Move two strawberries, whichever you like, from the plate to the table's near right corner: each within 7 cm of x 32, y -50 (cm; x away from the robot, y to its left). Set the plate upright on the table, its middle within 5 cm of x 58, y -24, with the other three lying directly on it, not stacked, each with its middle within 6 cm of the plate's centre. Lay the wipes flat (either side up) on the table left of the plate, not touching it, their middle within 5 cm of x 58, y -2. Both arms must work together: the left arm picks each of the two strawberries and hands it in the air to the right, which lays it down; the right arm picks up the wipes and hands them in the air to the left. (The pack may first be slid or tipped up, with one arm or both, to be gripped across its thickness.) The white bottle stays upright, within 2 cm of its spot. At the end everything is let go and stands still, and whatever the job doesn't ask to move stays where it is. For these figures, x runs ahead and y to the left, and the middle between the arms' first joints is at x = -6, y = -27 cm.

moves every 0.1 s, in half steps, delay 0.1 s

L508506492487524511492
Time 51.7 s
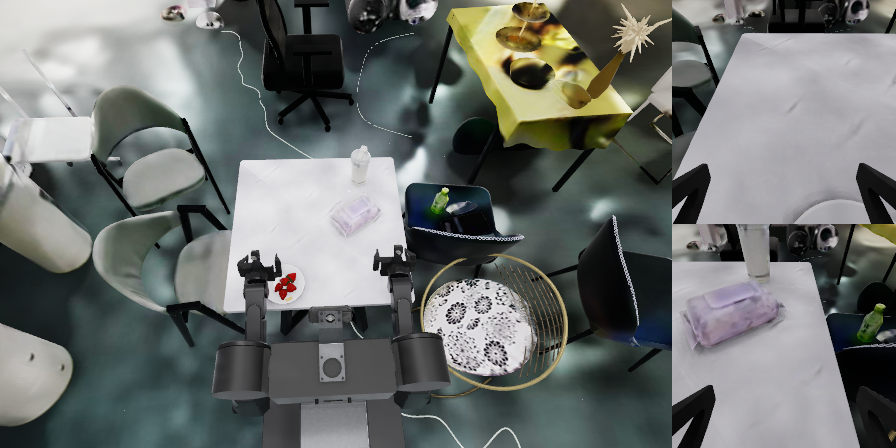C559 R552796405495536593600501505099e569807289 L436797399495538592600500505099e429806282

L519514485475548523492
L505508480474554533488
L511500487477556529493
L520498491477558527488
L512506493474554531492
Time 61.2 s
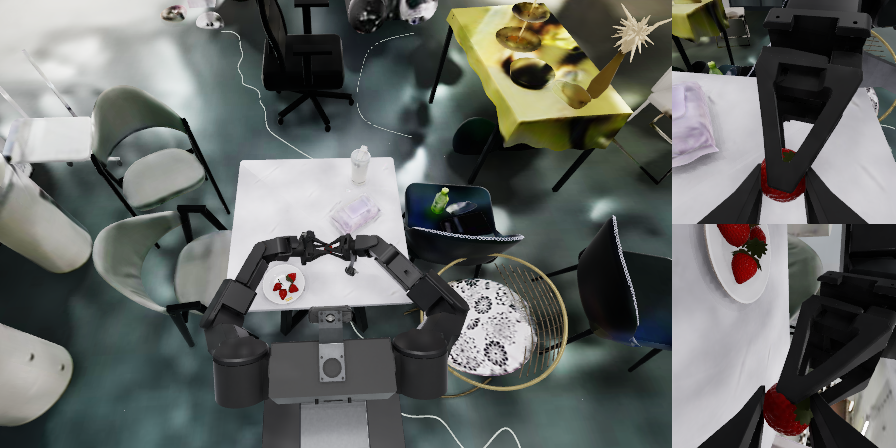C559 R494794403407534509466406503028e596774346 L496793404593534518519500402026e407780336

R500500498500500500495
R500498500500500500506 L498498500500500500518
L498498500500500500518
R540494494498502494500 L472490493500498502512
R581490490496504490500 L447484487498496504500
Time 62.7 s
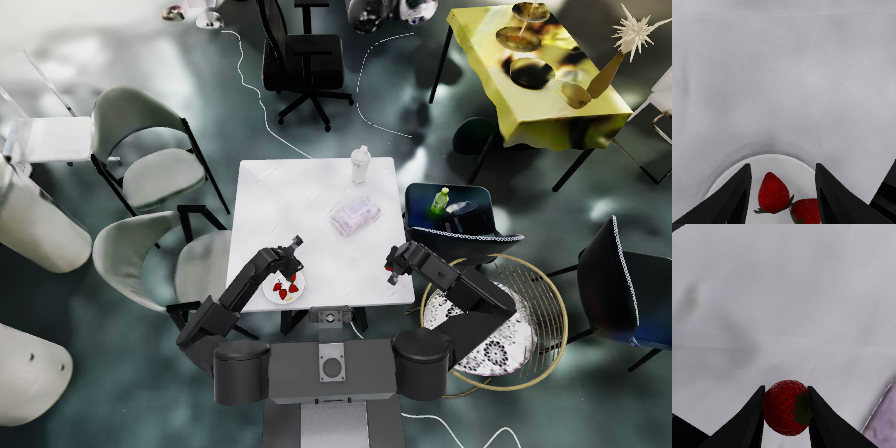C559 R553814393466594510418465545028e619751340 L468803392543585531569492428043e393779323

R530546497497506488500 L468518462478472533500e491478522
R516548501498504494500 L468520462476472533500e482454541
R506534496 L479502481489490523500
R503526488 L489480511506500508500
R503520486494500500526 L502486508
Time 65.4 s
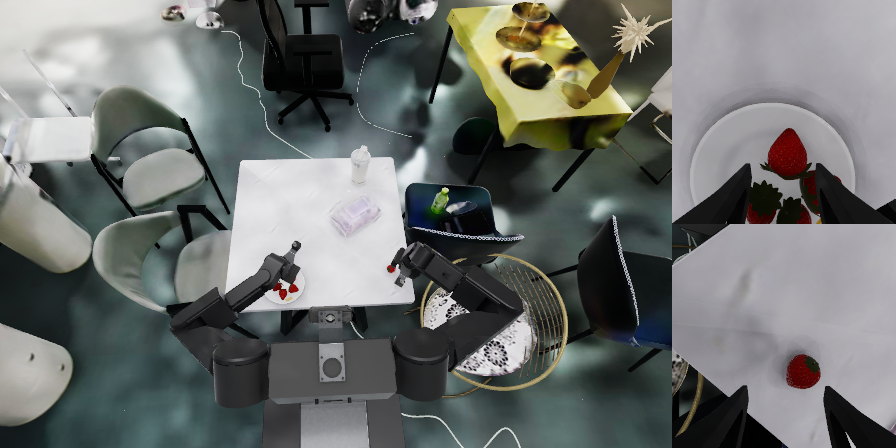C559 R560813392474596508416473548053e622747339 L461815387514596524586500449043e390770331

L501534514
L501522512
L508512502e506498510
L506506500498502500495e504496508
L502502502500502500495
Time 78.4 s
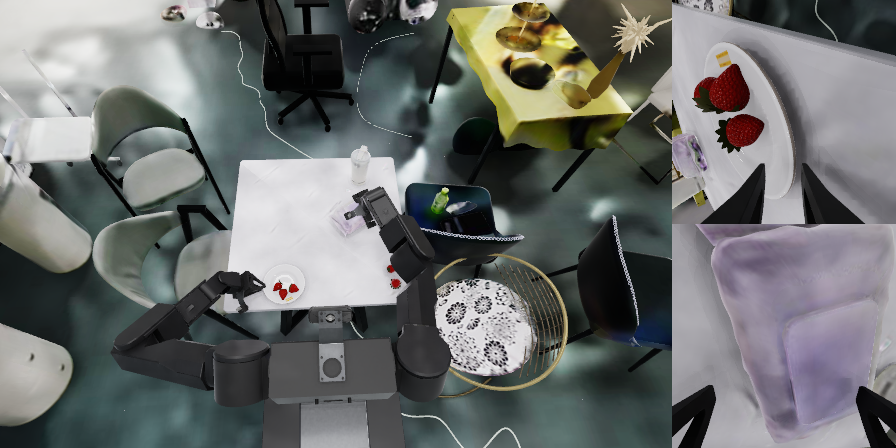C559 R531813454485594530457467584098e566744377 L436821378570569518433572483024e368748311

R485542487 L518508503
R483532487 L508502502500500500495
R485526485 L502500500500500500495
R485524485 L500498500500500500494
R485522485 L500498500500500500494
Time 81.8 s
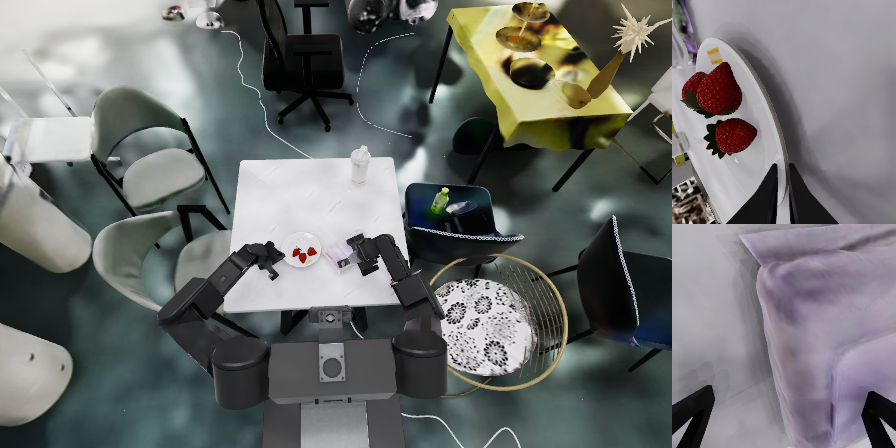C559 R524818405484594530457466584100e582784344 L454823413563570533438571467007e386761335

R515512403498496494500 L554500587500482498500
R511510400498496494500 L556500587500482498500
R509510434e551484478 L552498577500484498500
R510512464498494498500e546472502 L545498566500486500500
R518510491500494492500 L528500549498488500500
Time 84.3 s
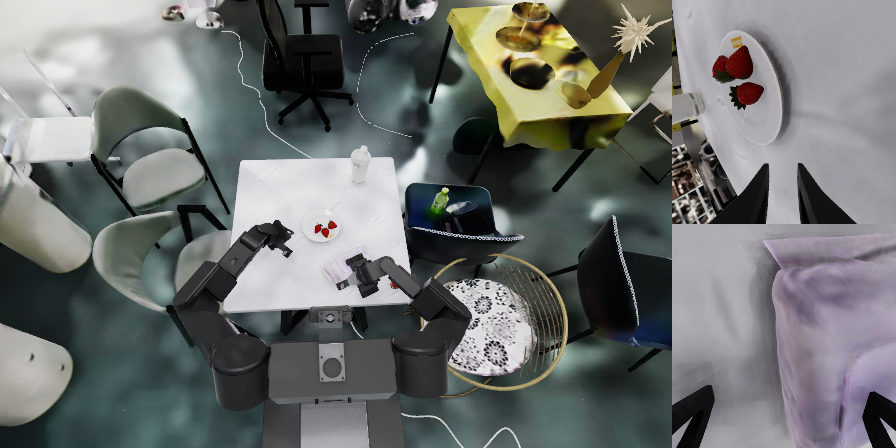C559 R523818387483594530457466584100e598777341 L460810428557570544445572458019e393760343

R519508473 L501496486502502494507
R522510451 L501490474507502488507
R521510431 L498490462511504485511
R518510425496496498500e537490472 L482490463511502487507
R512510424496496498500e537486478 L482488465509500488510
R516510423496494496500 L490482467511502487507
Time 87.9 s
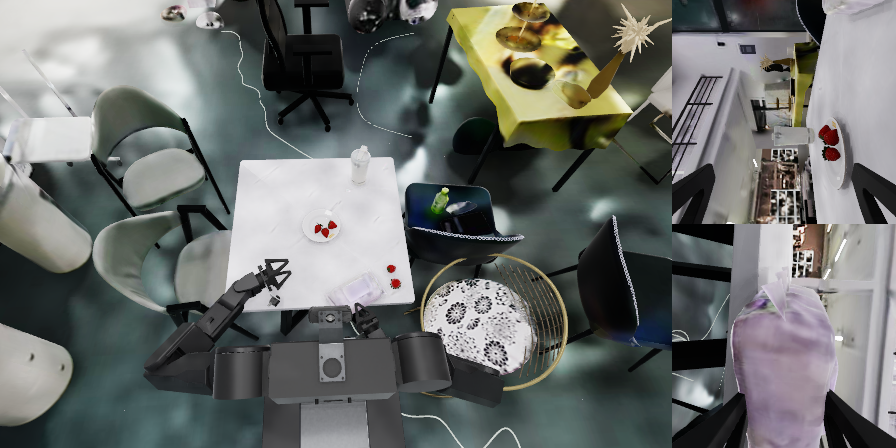C559 R521818360452508587493400506049e611784299 L462795387586501550500600499093e378772303

R439404561513480515490
R424410582511474515490
R419420594511474511490e462514580
R409424594511474513490e450520582
R413432596509476512490
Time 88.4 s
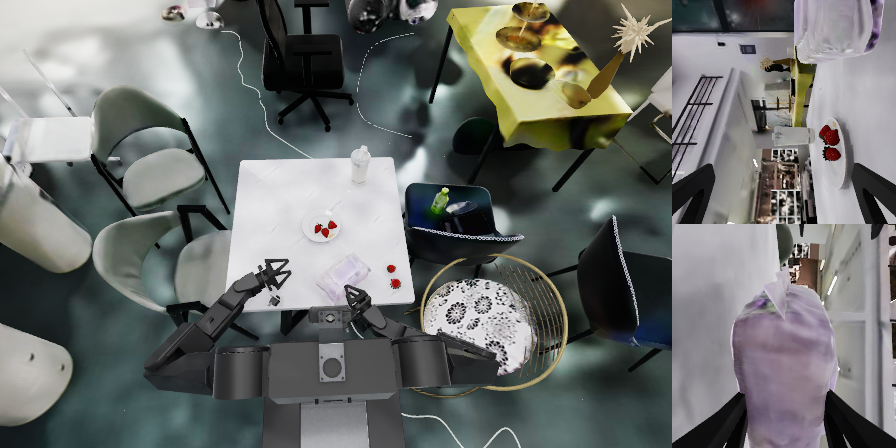C559 R509808375435507576494400504049e610782312 L462795387586500550500600500093e378772303

R419436602510476508490
R419436602510476508490
R415436598510474508490
R441448563508484508490
R471462529508496506490
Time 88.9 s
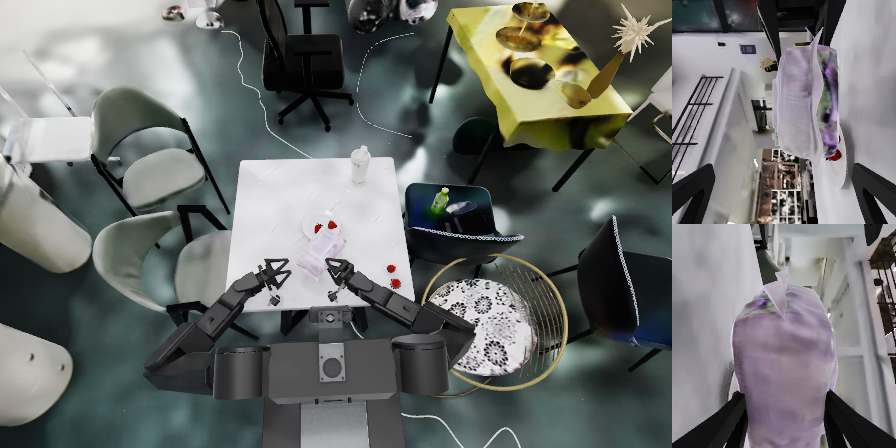C559 R493800396421505561496400503049e599783331 L462795388586500550500600500093e378772303

R484478499504498506490
R482478495504498506490
R482476495506498506490
R482474493506496506490
R482478493504496506490
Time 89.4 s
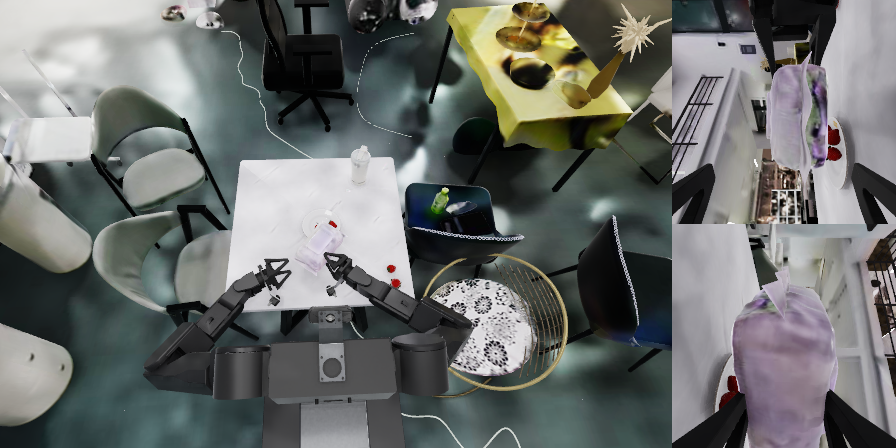C559 R492799399421504561497400502049e598782334 L462795388586500550500600500093e378772303

R486480495504498504490
R490482498
R492486498
R496490500
R498492500
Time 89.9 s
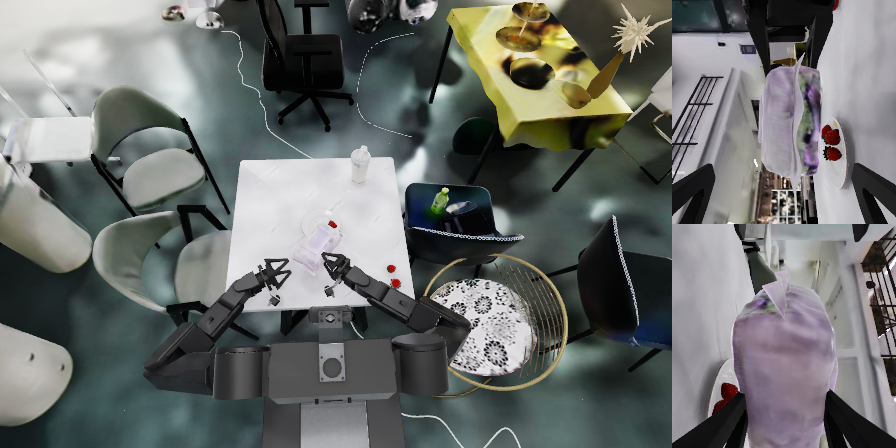C559 R490797398420502560498400501049e597783335 L462795388586500550500600500093e378772303

R500494502
R500496502
R500498502
R500498502
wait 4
L529504519
L560506537
L580500546
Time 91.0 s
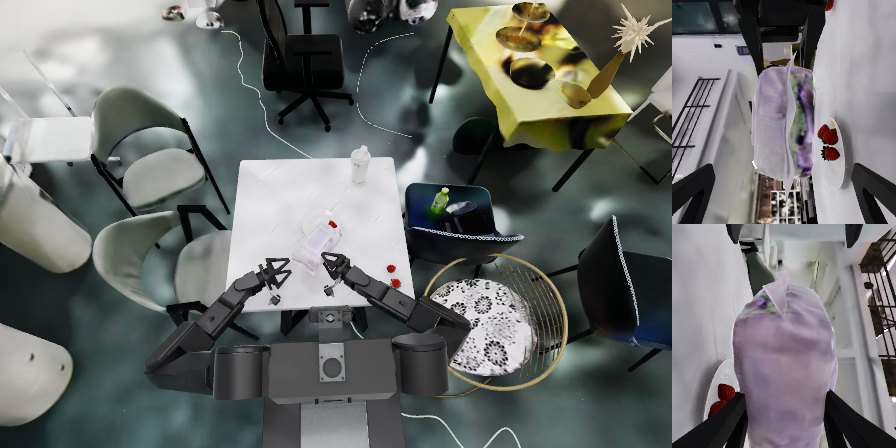C559 R490796398420501560499400500049e597783335 L464795390587502550497600500093e380772304

L580506538
L559514531
L547512528
L529510515
L514510505
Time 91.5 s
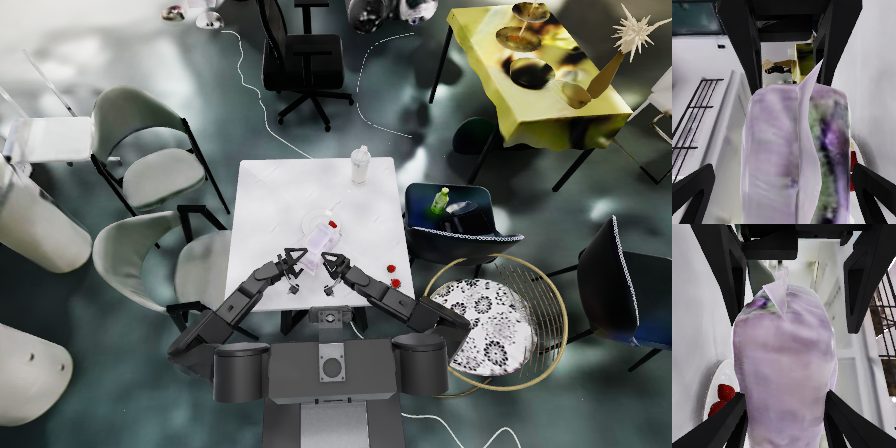C559 R490796398420501560499400500049e596783335 L478794398587500550499600501093e389779314

L504512500498500500460
L504512500498500500460
L504512500498498500460
L504510498498500500476
L506506496498500498483
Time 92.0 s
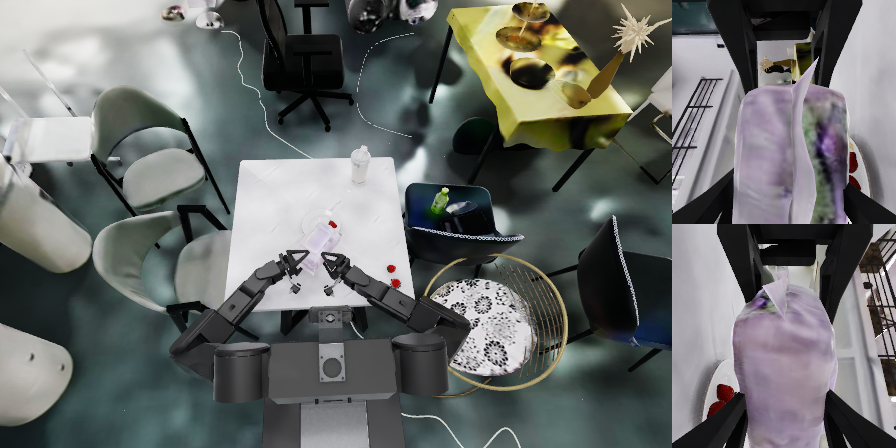C559 R490796398420501560499400500049e596783335 L479795399587500550499600501051e390780315

L506506498498500498485
L506506496498500498485
L504504496498500498485
R502500498500500500540 L504502496
R504500498500500500540 L504500496
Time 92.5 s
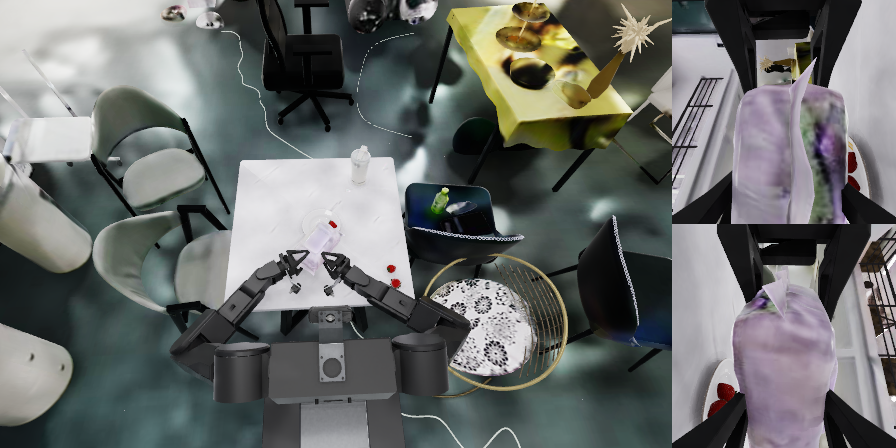C559 R490796398420501560499400500053e597783334 L479795399586500550499600501050e390780315

R527504481498500500532 L479500515
R554510465498500498512 L450490536500496500490
R573518449496506496500 L410494570496480508490
R579524444494510496500 L377498592493466514490
R559524433492516496500 L357488599493458516490
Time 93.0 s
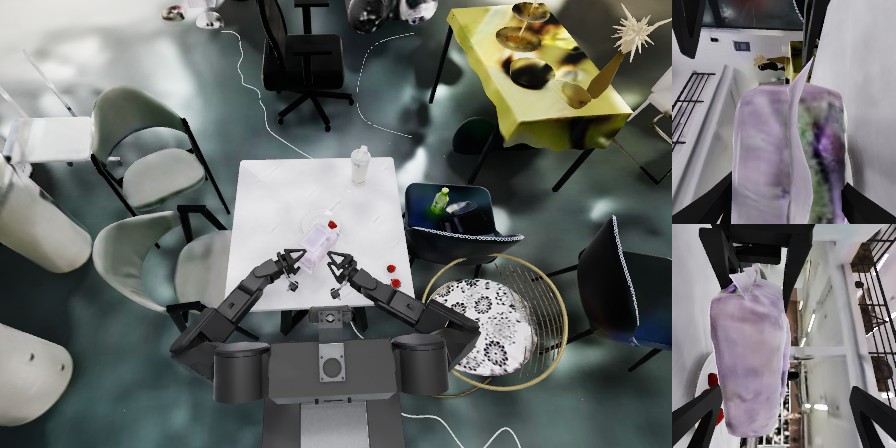C559 R497791393421497561501400496089e603781330 L473800403584505554498600493050e390779316

R554528429492524496500 L365470600495458516490
R546524418492528498500 L375462598495462514490
R544526418490532496500 L373462598495462512490
R529526443490518496500 L371468596495460514490
R514524469492502496500 L369472594495458516490
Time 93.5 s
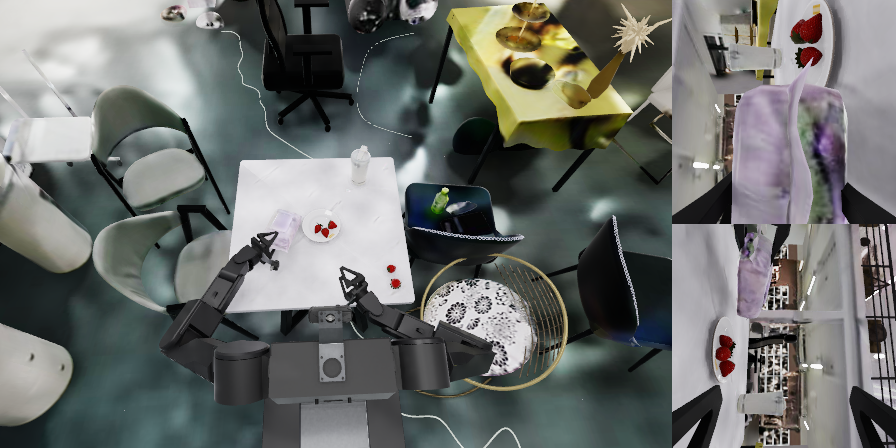C559 R506791379437496577502400496089e609782317 L445803423560524576489597478050e385772318

R514528493494502494500 L408490572497464514490
R516528495494502494500 L445504555498468510490
R516528495494502494500 L480514533500482504490
R516528495494502492500 L503512522504494500490
R512526495494502494500 L493504516498496504540
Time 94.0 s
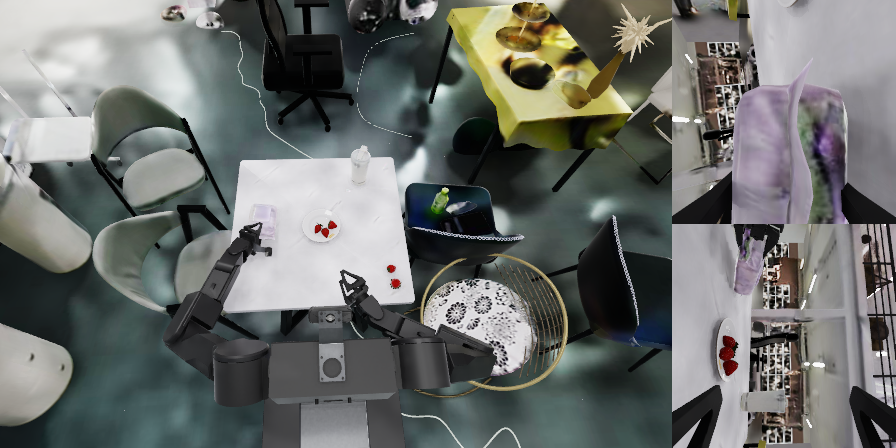C559 R507791377437497578502400497089e610782315 L430809435537533587488594469050e386772323

R506520494 L485502511492496508540
R504514496 L485492511492498508540
R502508500 L485484513494498506520
R502506500 L484480509492498508508
R502506500 L484484501488500507500
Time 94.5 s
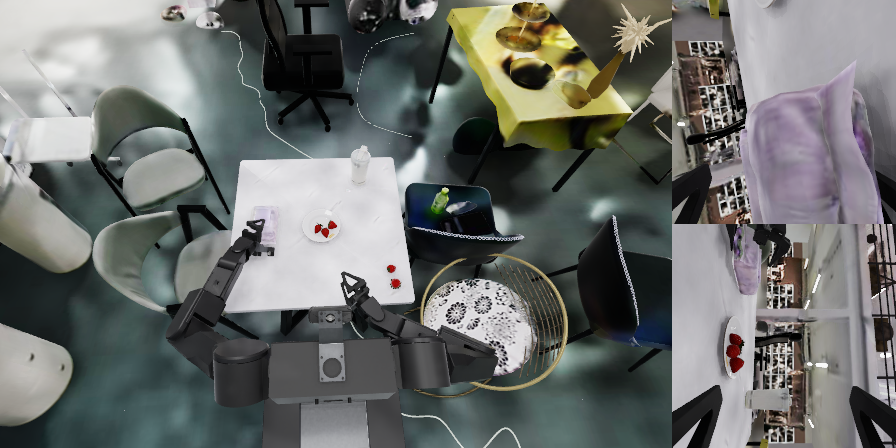C559 R508793376437499578500400499089e611782314 L431814435535543583485590459098e387771325

R502504500 L483478489486500509500
R502504500 L473478481483498511500
L469478474483500513500
L469480472481502513500
L470476464486500509500
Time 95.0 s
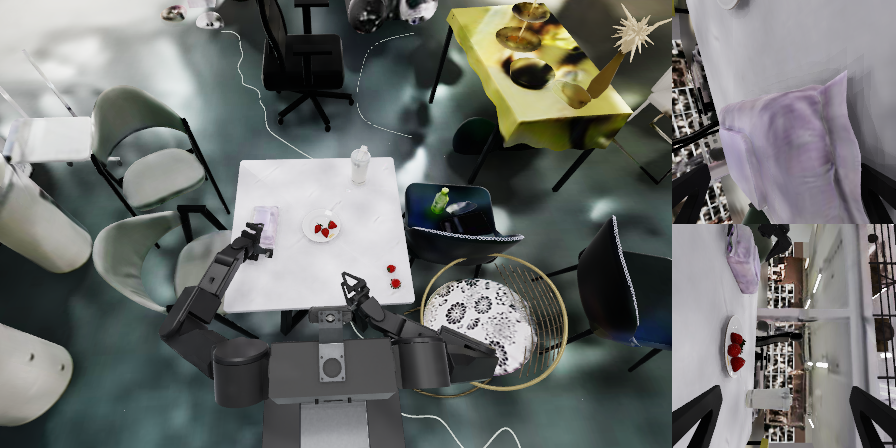C559 R508793376437499578500400499089e611781314 L428815429531561573478579443099e384767325

L466474456492500508500
L461454440500500504500
L456438426
L452424416506500500500
L458408420512502499500
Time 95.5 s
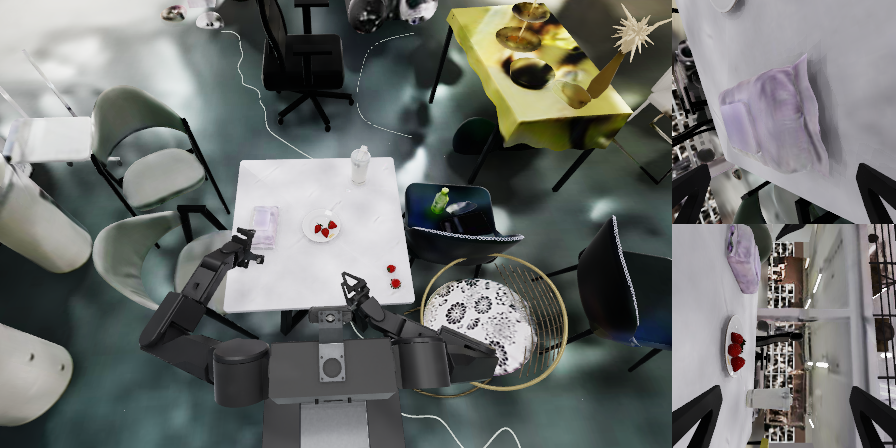C559 R508793376437499578500400499089e611781314 L422806416530565570477576439099e375759316

L472438449510502502500
L487474477
L502496496
hold
L496500498
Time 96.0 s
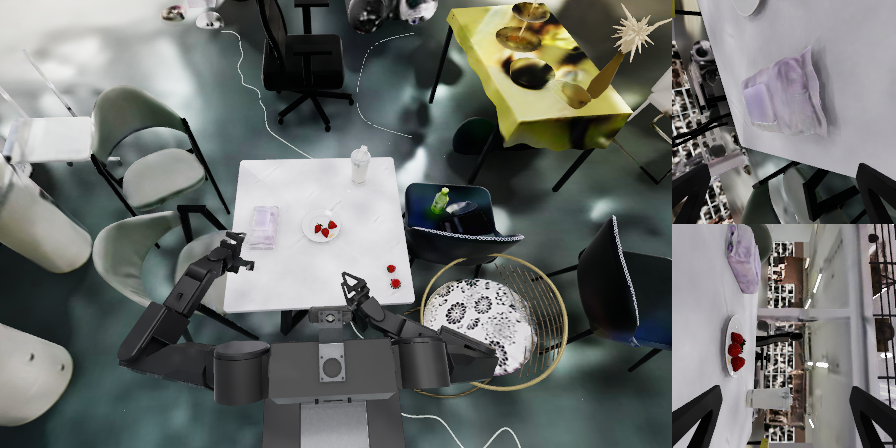C559 R508793376437499578500400499089e611781314 L418796408531561573477579443099e368753307

L496500498
L496500498
L496500498
L496502498
L496502498
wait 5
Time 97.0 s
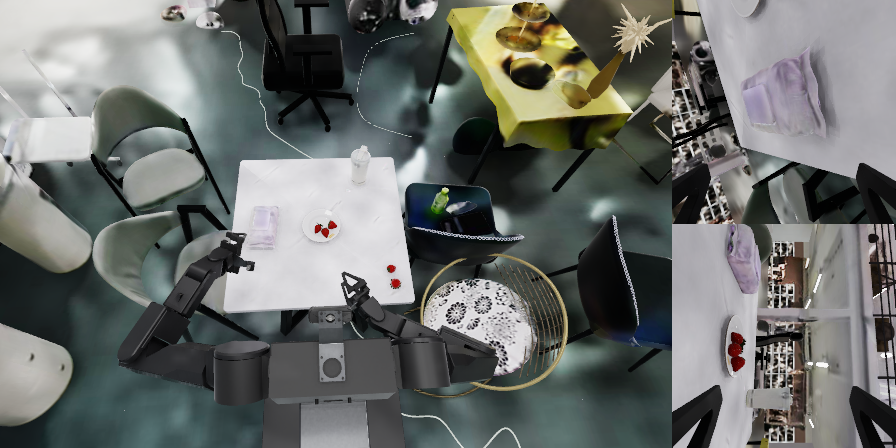C559 R508793376437499578500400499089e611781314 L418796408531561573476579443099e368753306

hold
hold
hold
hold
hold
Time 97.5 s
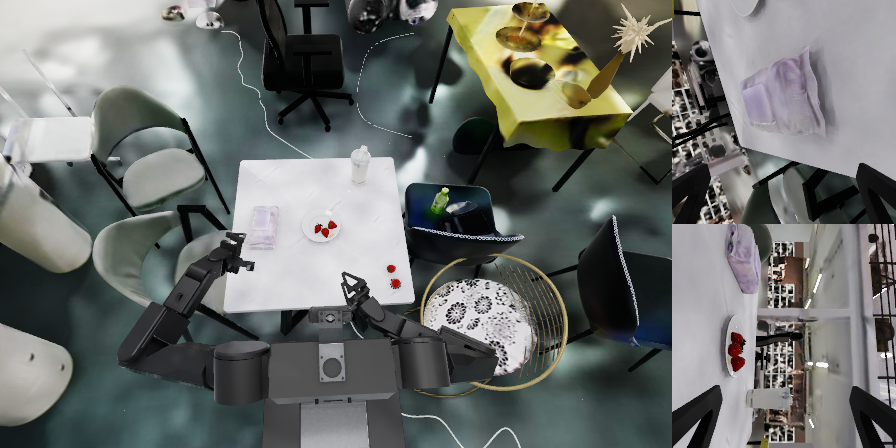C559 R508793376437499578500400499089e611781314 L418796408530561573476579443099e368753306

hold
hold
hold
hold
hold
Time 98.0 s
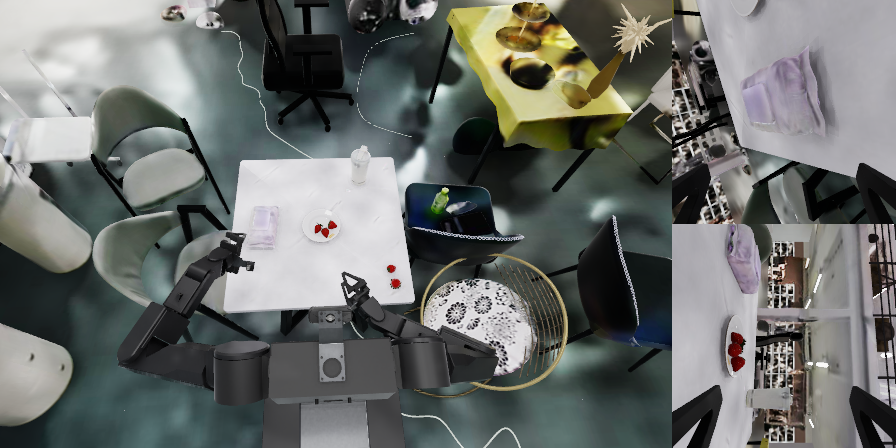C559 R508793376437499578500400499089e611781314 L418796408530561573476579443099e368752306

done
